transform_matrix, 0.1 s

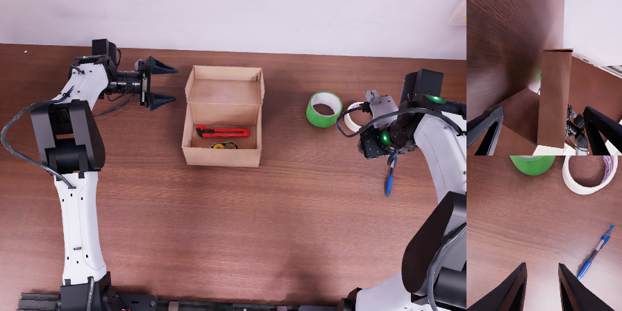R 369 -303 135, 30 9 -95, 22 -98 -2, 33. L 560 182 85, 24 -92 -30, 45 -17 88, 79. Camera -4 -18 802, 45 3 -89, 5 -100 0
right matrix: 0.928 0.218 0.303 0.369 0.199 -0.976 0.091 -0.303 0.315 -0.024 -0.949 0.135; gripper: 0.033
left matrix: 0.861 0.449 0.238 0.560 0.345 -0.173 -0.922 0.182 -0.373 0.876 -0.304 0.085; gripper: 0.079

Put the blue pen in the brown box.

right matrix: 0.948 0.044 0.317 0.359 0.043 -0.999 0.010 -0.339 0.317 0.004 -0.949 0.129; gripper: 0.032
left matrix: 0.861 0.449 0.238 0.560 0.345 -0.172 -0.923 0.182 -0.374 0.877 -0.303 0.085; gripper: 0.080
